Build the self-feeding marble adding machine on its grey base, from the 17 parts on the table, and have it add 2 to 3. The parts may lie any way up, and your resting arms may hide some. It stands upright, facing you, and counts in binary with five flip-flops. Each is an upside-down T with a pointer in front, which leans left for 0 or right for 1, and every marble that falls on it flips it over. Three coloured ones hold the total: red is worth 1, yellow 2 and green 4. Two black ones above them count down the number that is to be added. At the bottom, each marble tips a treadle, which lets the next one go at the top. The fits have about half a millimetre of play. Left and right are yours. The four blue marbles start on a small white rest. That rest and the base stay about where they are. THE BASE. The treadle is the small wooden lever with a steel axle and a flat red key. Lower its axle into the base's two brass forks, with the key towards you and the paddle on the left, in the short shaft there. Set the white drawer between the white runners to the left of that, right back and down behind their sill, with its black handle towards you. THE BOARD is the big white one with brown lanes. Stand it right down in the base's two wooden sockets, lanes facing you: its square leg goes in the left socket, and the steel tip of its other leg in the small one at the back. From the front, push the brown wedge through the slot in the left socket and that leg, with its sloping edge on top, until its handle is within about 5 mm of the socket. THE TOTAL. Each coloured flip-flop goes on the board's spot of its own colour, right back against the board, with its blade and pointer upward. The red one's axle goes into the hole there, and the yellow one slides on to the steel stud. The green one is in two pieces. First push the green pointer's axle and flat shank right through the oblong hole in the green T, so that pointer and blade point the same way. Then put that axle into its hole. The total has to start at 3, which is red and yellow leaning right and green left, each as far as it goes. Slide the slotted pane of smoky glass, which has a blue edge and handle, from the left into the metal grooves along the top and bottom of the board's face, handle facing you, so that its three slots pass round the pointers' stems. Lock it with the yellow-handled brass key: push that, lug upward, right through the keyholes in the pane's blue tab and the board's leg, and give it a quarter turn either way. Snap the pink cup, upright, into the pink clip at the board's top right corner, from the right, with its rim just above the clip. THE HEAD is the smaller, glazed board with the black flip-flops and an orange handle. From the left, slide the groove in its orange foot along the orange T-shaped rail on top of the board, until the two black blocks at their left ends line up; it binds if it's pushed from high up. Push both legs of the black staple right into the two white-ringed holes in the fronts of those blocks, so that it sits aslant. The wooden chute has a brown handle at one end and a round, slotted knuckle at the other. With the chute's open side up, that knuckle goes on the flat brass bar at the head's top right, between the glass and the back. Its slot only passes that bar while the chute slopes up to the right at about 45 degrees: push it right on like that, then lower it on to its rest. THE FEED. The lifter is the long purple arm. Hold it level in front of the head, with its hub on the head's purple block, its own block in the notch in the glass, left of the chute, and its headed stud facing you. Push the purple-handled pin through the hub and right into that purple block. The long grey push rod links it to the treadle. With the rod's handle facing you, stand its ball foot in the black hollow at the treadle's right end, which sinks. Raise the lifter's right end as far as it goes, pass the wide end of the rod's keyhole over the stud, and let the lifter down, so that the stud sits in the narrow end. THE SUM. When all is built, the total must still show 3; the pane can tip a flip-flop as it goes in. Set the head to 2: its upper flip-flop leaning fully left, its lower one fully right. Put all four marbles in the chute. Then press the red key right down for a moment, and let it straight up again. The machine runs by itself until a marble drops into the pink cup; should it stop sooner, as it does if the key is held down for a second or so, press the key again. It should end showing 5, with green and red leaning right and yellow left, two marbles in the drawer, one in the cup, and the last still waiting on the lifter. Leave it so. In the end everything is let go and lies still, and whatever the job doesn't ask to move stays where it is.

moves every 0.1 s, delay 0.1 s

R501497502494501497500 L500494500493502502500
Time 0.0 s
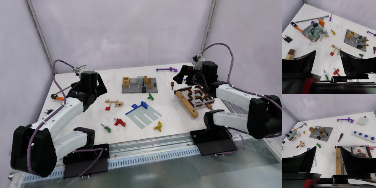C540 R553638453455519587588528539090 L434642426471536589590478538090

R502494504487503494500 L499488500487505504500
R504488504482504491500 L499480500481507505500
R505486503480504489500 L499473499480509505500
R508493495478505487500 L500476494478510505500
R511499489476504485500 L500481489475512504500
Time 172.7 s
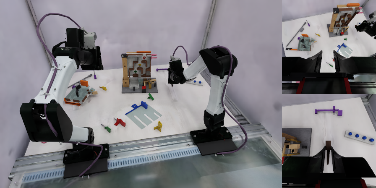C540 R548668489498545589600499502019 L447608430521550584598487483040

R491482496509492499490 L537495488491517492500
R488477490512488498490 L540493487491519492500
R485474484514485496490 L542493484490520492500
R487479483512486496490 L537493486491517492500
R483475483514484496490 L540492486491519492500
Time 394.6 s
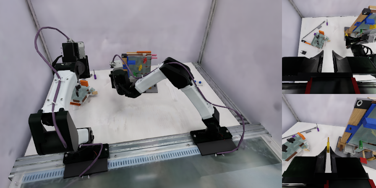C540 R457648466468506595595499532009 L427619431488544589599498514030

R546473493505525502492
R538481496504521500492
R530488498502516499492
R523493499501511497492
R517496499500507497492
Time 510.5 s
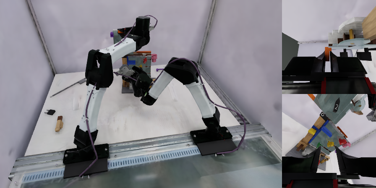C540 R489639470477480595571430502054 L468586491447505585501600496012

L504497499
L504497499
L504497499
L503497499
L503497499
L503497500
L506497500
L508497500501500499490
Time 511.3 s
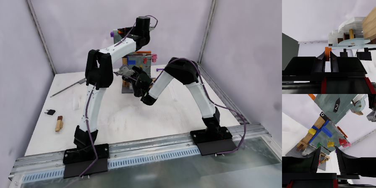C540 R489639470477480595571430502054 L469586490447505585501600495012

L511497500
L513497501501499499490
L513498503501498499490
L505503508501495499490
L497510511500493500490
L495519514498494501490
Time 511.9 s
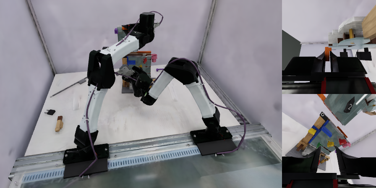C540 R489639470477480595571430502054 L475579487451503587503600498012

L494523514497494502490
L494521514497495501490
L494520514498495501490
L497518513498496500490
L496514510499497500490
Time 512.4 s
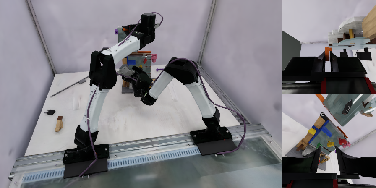C540 R489639470477480595571430502054 L475583489449505586501600495012

L496505505
L498504501
L500503500
L501503500
L501503501
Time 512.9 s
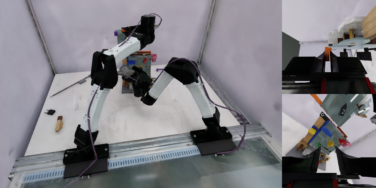C540 R489639470477480595571430502054 L474584490447504584502600496012

L501503501
L501503501
L501503501
L501502500
L501503501
L501503501
L501503501
L501503501
L501503501
L501502500
L501502501
L501502501
L501502501
L504502501
L506503501
L508503501
L509503502
